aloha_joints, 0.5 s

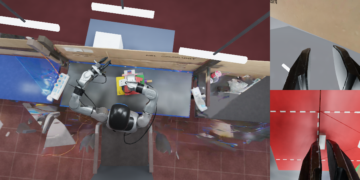R joints -117 -35 86 -3 39 62 74, 260 -22 162, -4 -3 -100, 97 26 -4, 8. L joints -132 97 -119 -7 70 -5 21, 372 155 333, 78 -62 -5, 61 79 -7, 25. Camera 55 -72 1270, 15 2 -99, 15 -99 0
[-2.311, 1.700, -2.074, -0.114, 1.215, -0.090, 0.368, 0.31, -2.041, -0.610, 1.506, -0.057, 0.673, 1.082, 1.288, 0.09]

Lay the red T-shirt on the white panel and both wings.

[-2.311, 1.700, -2.074, -0.114, 1.215, -0.090, 0.368, 0.32, -2.056, -0.569, 1.471, -0.024, 0.682, 1.110, 1.261, 0.00]
